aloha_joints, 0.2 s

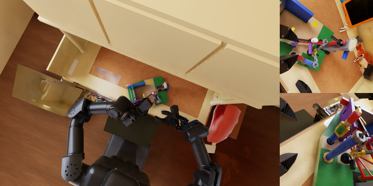R joints -60 -52 60 -100 -78 66 24, 429 -109 52, -1 67 -74, 71 -52 -47, 69. L joints -66 32 -56 -111 128 56 80, 481 10 175, 57 -27 -78, -47 -88 -5, 27. Camera 413 46 1126, 11 4 -99, 38 -93 0
[-1.144, 0.564, -0.980, -1.942, 2.231, 0.969, 1.402, 0.29, -1.045, -0.908, 1.047, -1.752, -1.362, 1.155, 0.425, 0.73]

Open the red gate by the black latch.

[-1.189, 0.548, -0.988, -1.866, 2.252, 1.019, 1.371, 0.29, -1.045, -0.908, 1.047, -1.752, -1.362, 1.155, 0.425, 0.74]
